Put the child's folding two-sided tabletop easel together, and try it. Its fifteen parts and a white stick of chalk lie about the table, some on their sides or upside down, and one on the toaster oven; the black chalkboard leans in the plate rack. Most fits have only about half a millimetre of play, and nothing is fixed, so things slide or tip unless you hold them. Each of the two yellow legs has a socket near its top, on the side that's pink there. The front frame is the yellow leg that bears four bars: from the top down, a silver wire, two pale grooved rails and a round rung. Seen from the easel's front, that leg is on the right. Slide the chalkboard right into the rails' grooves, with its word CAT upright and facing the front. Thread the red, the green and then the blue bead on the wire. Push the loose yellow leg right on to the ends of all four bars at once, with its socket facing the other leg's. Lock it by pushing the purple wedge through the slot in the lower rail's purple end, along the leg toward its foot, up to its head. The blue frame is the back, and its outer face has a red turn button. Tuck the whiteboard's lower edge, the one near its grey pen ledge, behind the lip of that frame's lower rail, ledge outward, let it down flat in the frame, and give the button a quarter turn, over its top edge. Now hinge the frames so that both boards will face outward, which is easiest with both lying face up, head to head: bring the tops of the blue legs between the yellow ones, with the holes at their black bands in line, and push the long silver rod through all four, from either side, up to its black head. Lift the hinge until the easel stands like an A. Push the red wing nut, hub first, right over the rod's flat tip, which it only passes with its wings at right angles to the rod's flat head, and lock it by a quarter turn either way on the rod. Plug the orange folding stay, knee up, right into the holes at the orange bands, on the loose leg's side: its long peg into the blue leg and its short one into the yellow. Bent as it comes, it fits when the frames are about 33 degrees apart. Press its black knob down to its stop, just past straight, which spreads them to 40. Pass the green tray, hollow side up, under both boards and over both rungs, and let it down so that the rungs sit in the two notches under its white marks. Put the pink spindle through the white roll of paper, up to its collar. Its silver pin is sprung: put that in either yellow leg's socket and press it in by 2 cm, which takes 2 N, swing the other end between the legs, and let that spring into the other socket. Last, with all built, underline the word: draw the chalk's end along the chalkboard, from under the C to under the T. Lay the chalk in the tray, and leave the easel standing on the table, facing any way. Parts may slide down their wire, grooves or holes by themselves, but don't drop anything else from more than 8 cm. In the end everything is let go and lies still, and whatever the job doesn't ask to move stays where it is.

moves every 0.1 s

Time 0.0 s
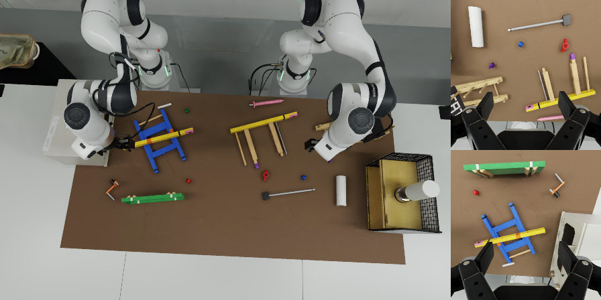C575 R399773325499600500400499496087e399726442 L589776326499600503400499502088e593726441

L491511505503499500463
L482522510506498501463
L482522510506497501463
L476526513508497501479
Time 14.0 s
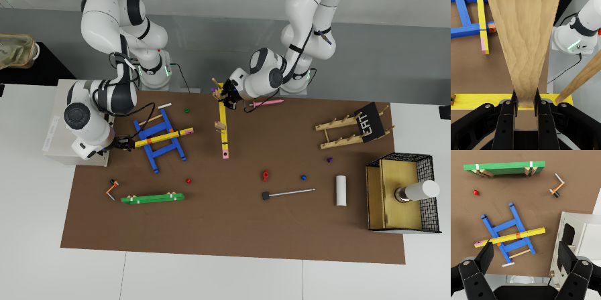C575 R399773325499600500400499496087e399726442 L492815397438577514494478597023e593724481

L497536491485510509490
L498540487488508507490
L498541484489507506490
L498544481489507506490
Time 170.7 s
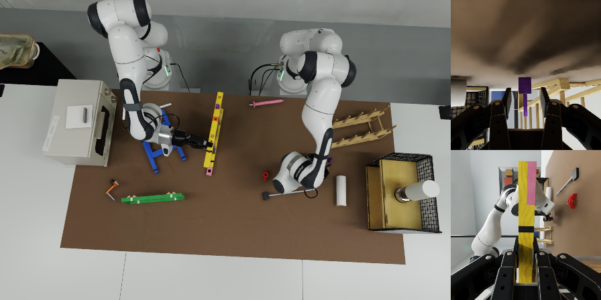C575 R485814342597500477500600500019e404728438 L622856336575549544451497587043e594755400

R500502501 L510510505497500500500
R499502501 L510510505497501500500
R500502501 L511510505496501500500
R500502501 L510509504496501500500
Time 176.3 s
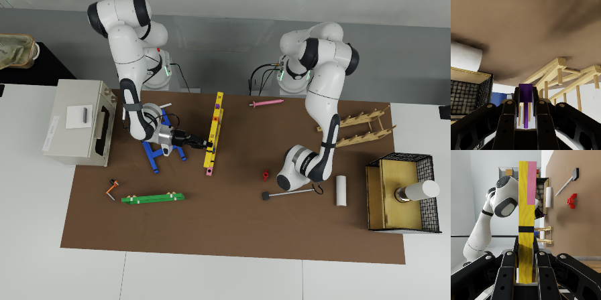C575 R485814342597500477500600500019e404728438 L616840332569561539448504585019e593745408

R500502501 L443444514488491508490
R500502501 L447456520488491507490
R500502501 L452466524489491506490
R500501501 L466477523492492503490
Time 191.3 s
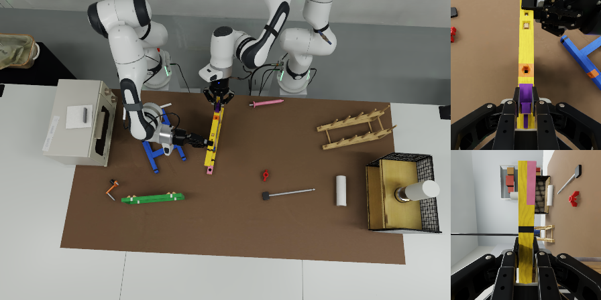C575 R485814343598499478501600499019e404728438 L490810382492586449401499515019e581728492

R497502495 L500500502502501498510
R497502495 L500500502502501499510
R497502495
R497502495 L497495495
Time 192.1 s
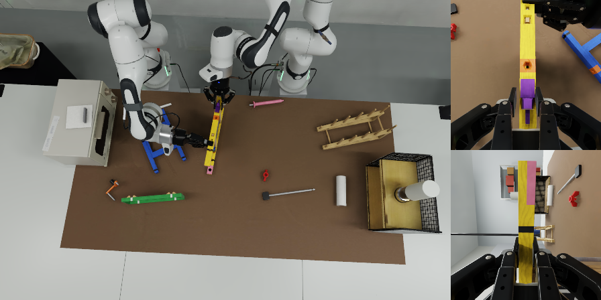C575 R485814343598499478501600499019e404728438 L491811383493587451401500516029e582728492

R497502495 L497497496
R497502495 L497499497
R497502495 L498501498
R497502495 L498501498
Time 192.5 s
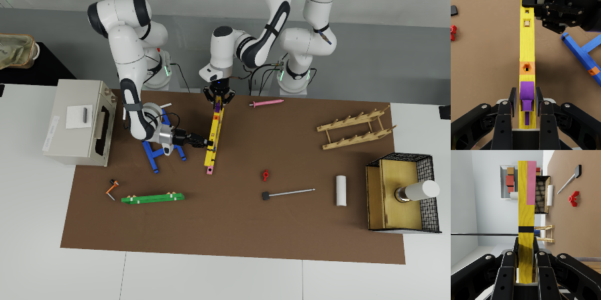C575 R485814343598499478501600499019e404728438 L490810383492587451401500516029e582728492

R497502495 L498502499
R497502495 L498502499
R497502495 L498502500
R497502495 L498502500
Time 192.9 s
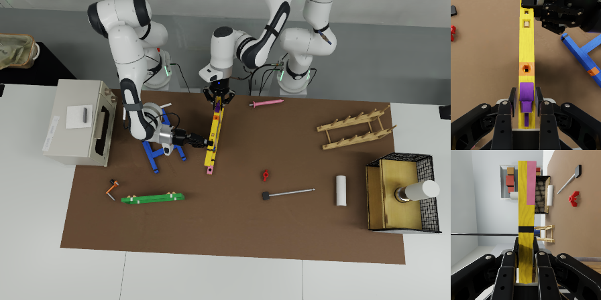C575 R485814343598499478501600499019e404728438 L490810383492587451401499516029e581728492

R497502495
R497502495
R497502495
R497502495
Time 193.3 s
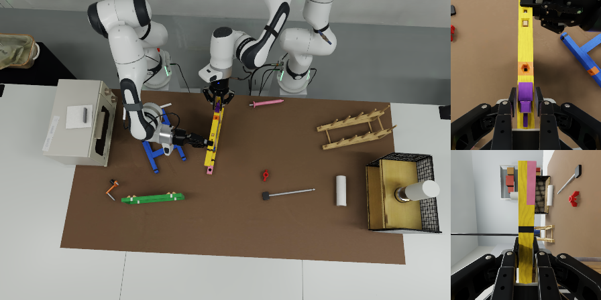C575 R485814343598499478501600499019e404728438 L490810383492587451401500516029e581728492

R497502495
R497502495
R497502495
R497502495
R497502495 L502489506
R497502495 L503478513
R512503495502501509490 L505468519
R527503494503500517490 L508462525
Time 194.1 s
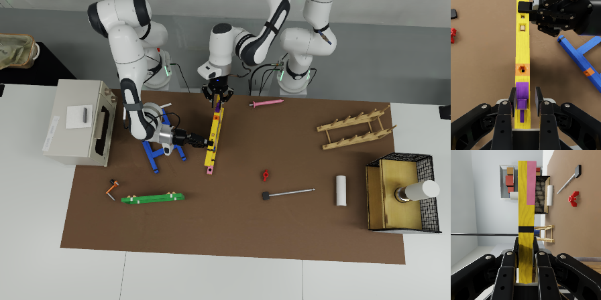C575 R486814343597500478499600499019e404728439 L489805384491586450401499516029e582729494

R526503494503500517490 L508470522
R532505494504500520490 L520472516502499499500
R532507494504500522490 L532475509505499499500
R529507495504500520490 L536478505506499499500
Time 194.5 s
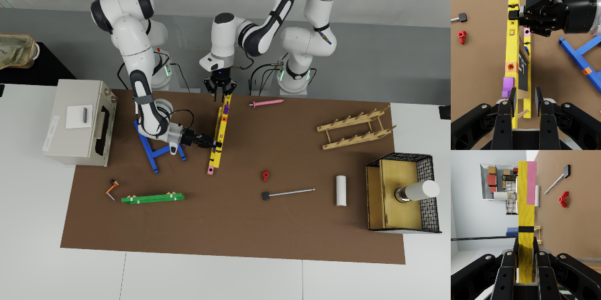C575 R495815342596518477482598502019e407726443 L493797386493586450401500515029e586730499

R528509495504500520490 L541480501507498500500
R526510496504500519490 L543484500508498500500
R526511496504500520490 L546486500509498500500
R521509496503499516490 L536490503508499500500
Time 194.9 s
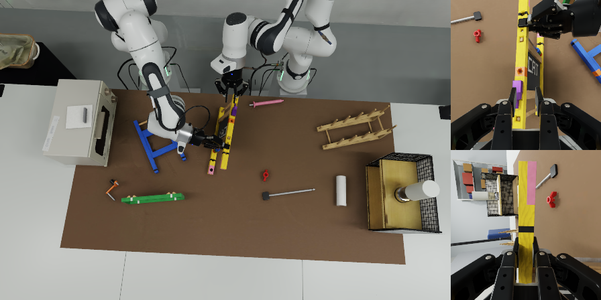C575 R503817340591535478465594504019e410726444 L505791382495589454401500512029e589731501

R522511496503499516490 L537493503508500500500
R523512496504500516490 L539495503509500500500
R526514495504500518490 L545495502510499501500
R521512496503500514490 L536496504509499501500
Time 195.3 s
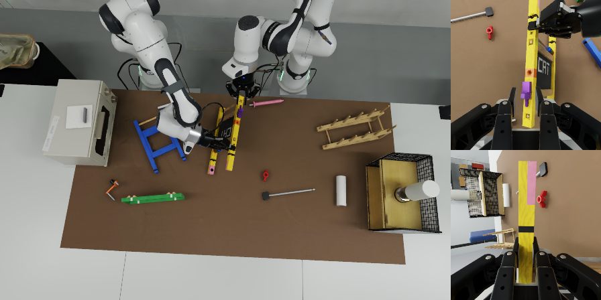C575 R509820340584549479451587506019e413727443 L517788379497592460400501510029e591731501

R522514496503500514490 L537499503509499501500
R521515495504501515490 L539501503509499501500
R523515492504501517490 L544501501510499501500
R519511493503502513490 L536502503509499501500
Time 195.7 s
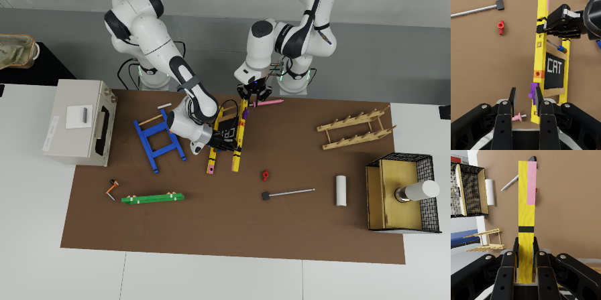C575 R515826340576562482438578507019e417729440 L528788377498594466400500508029e593731500

R519511492503502513490 L538502502509499501500
R519512491503502513490 L540503501510499501500
R521514491503503515490 L545502499510499501500
R518510491503503512490 L536501500509499501500
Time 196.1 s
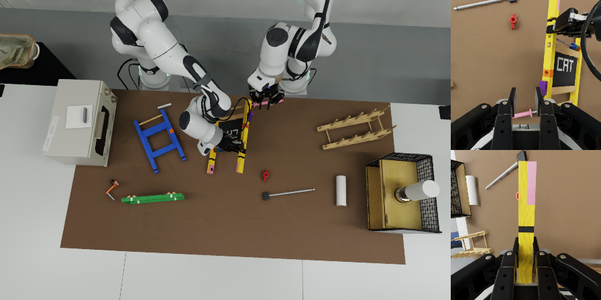C575 R519831339566573484427568508019e421732436 L540788374498596473400499505029e594730499

R518511490503503512490 L537501499509499500500
R518512490503503513490 L538501498510499500500
R519514490503503515490 L543500495511499500500
R516509491503503511490 L535500496509499500500
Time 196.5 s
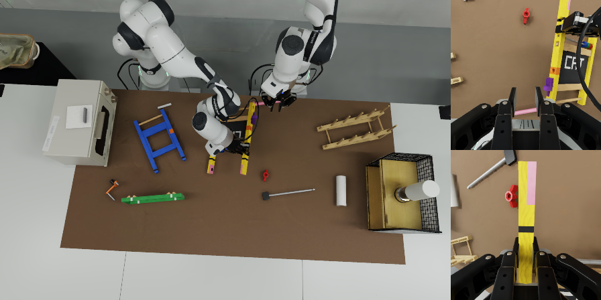C575 R523836339556582484419557510019e426735434 L550788373498598479400499503029e594730498

R516510491503503512490 L536500494509499499500
R516511491503503513490 L538500494509500498500
R516512491504503515490 L544499493510500498500
R515507491503503512490 L536499495509500499500
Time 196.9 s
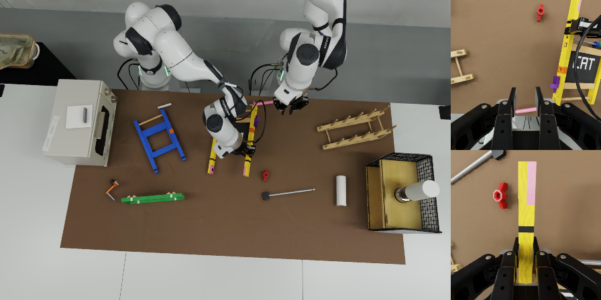C575 R527844338542590486411544511019e433740431 L563789369499599486400499500029e594728494

R512506493503502511490 L537499494509500499500
R509505495502502511490 L539499494509500499500
R508505497502502512490 L544499492510499499500
R507501497502502509490 L535499495508500499500
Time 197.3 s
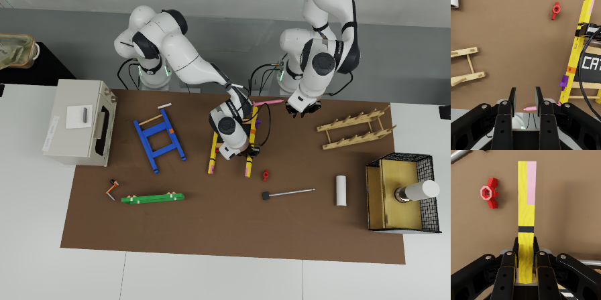C575 R528849338532594489406533511019e438744430 L574788366499600492400499497029e593726489

R498499505501499507490 L535499494508500499500
R488496515501497506490 L537499494509500499500
R480496523501495506490 L528499497507500499500
R472496530501493507490 L518499499506501500500
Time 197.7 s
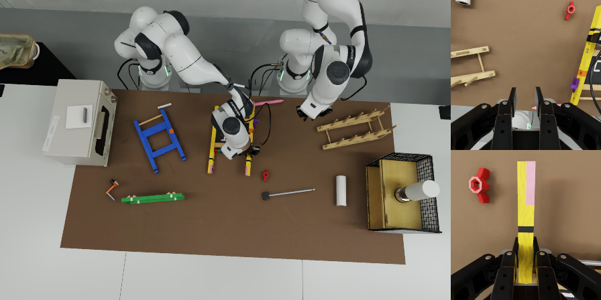C575 R527853341527596491404528507019e439744430 L584789363500600497400500495029e593725484

R467496536501491507490 L508499503504502500500
R467494538501491507490 L503499505504502499500
R473490531501494505490 L502498507503502499500
R482494524501496507490 L502498507503502499500
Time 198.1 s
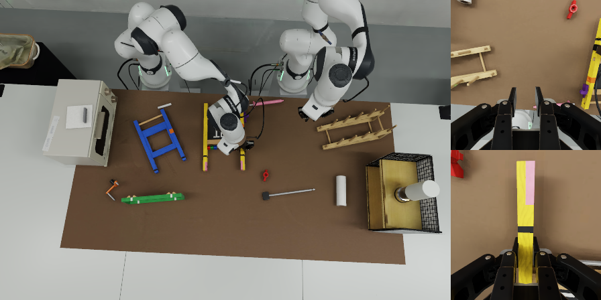C575 R519857349521598494402521498020e437741433 L585789363500600498400500496029e593725483

R489497518500498510490 L501499505
R494498513500499510490 L501500503
R498498508500501510490
R501497503499503509490
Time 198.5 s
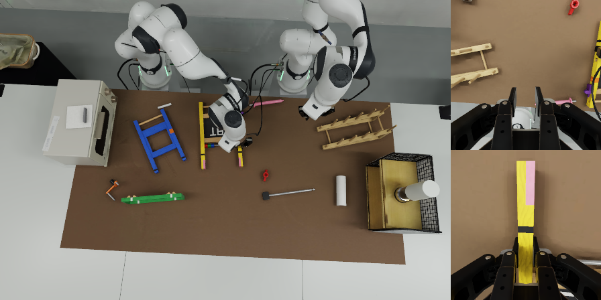C575 R516861353512599495401512493020e438741434 L585788364500600500400500497029e594725483

R503496499499504508490
R505495497499505507490
R506498497499504507490
R506501497499504507490
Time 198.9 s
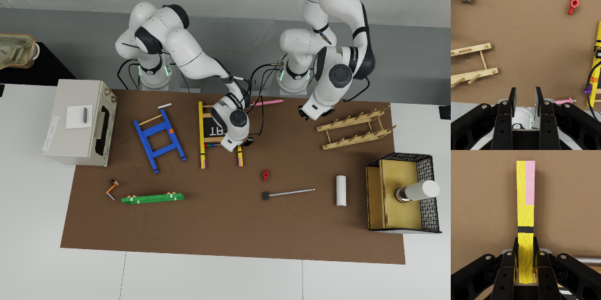C575 R516861354507600495400507493019e439742434 L585789364500600500400500497029e594725483

R506504497499504508490
R506504497499504506490
R506503497499504505490
R506504497499504503490
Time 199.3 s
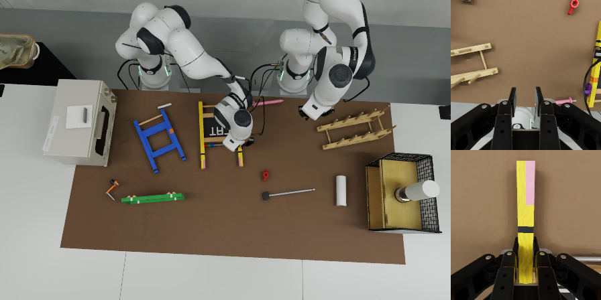C575 R516861354502600494400502493019e441743434 L585788364500600500400500497029e594725483

R506504497499504503490
R506504497499504502490
R506504497499504502490
R506504497499504502490
R506504497499504502490
R506504497499504502490
R506504497499504502490
R506504497499504502490
R506504497499504502490
R506504497499504502490
R506504497499504502490
R503502498499504502490
R501501499499504502490
R501501499499504502514
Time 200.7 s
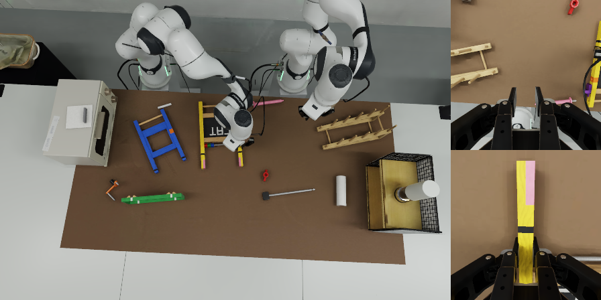C575 R516861354502600494400502493019e441743434 L585788364500600500400500497029e594725483

R501501499499504502514
R501501499499504502514
R502499499499504502508
R500499498499503502500
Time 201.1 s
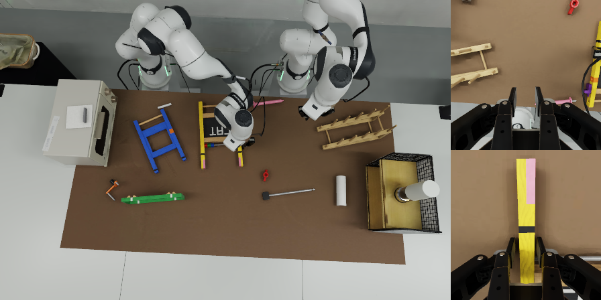C575 R516862354502600494400501495033e441743434 L585788364500600500400500497029e594725483

R500499498499503502500
R500499498499503502500
R500499498499502502500
R500499498
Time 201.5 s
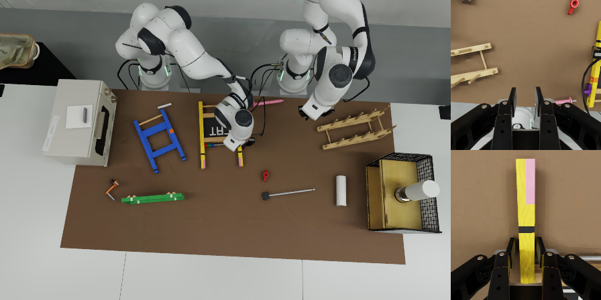C575 R516862354501600494400501495033e441743434 L585788364500600500400500497029e594725483

R500499498
R500499498
R500499498
R500499498
R500499498
R500499498
R500499498
R500499498
R500499498
R500499498
R500499498
R500499498
R500499498
R500499498
R500499498
R500486499
R500473500
R500461501
R501448501
R491440501499501500522
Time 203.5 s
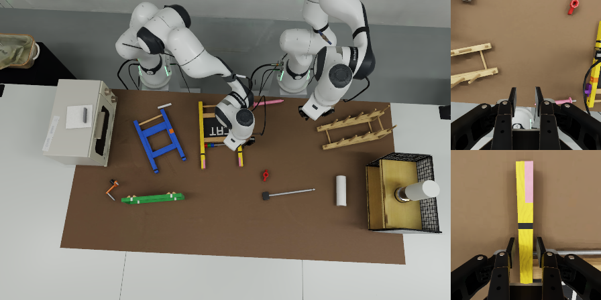C575 R516857354500600495400500495034e440742435 L585788364500600500400500497029e594725483

R479436502499500500522
R466444502499499500521
R456453503499497500509
R449461505500496500500
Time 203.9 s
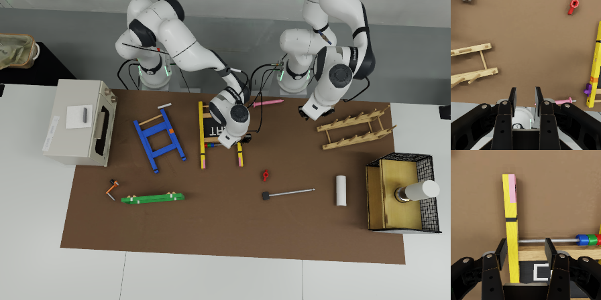C575 R508846353499600495400499494055e434737438 L585788364500600500400500497029e594725483

R459468507500496499500
R459470508500496499500
R458471508499495499500
R453471507499494499500
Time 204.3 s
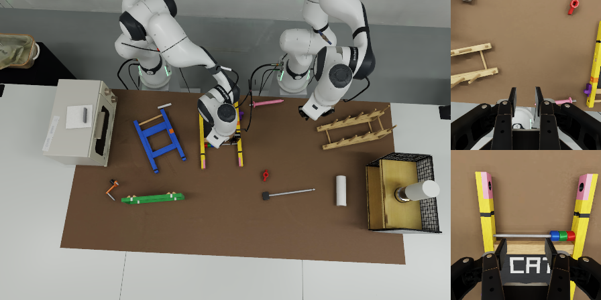C575 R496843353499600496400498491055e427732442 L585788364500600500400500497029e594725483

R462473506499495499500
R460474506499495499500
R458475506499494498500
R453476506499493498500
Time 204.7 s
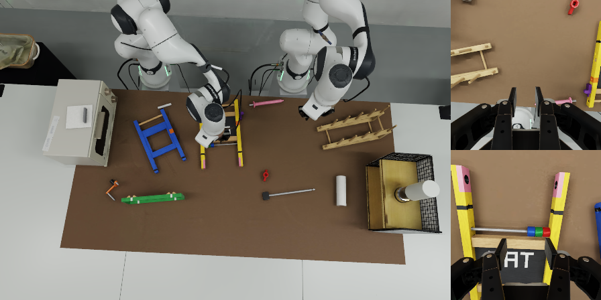C575 R484841354498600498401498487055e421729445 L585788364500600500400500497029e594725483

R462478505498495498500
R461479505498495498500
R460481505498494498500
R455482503497493498500
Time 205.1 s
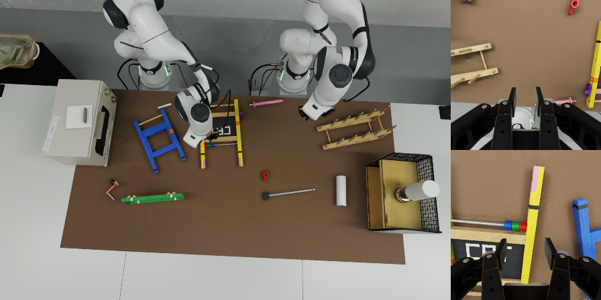C575 R472840354498600499402498482055e416726448 L585788364500600500400500497029e594725483

R464482502497494498500
R463482502497494498500
R461482503497494498500
R456483502497493498500
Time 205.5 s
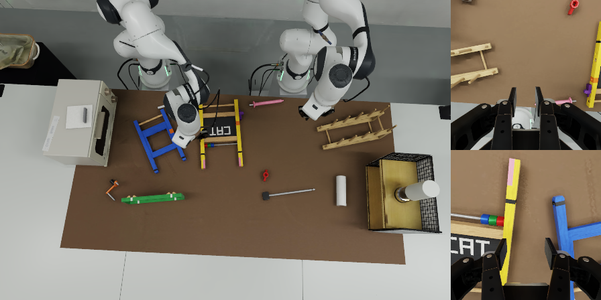C575 R460839355498600500403498478055e411724451 L585788364500600500400500497029e594725483

R465483501497495498500
R463483502497494498500
R462483502497494498500
R457484501497493498500
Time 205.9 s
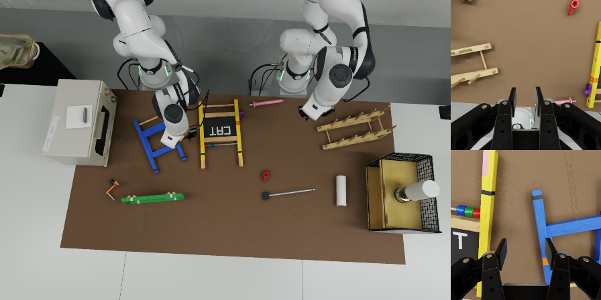C575 R448839355498600501404499473055e407723454 L585788364500600500400500497029e594725483

R465484501496495498500
R464486501496495498500
R462488501497494498500
R457490501497493498500
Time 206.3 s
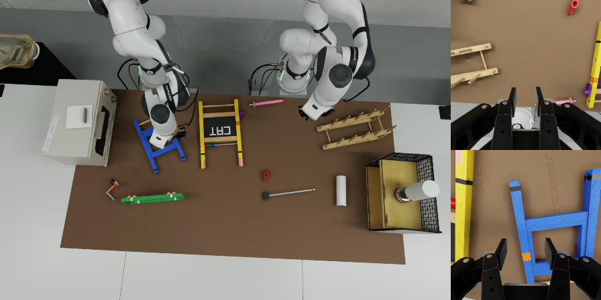C575 R436840355498600502405499469055e403722456 L585788364500600500400500497029e594725483

R466489500497494498500
R465492500496495498500
R464495500496494498500
R459498500496494498500
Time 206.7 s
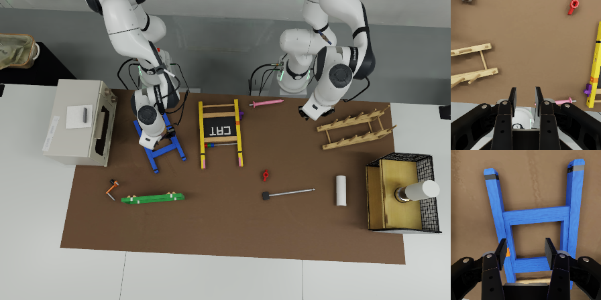C575 R424842356499600503406500465055e400722457 L585788364500600500400500497029e594725483

R468496499496495498500
R467498499496495499500
R469499498496495499500
R469501498497495499500
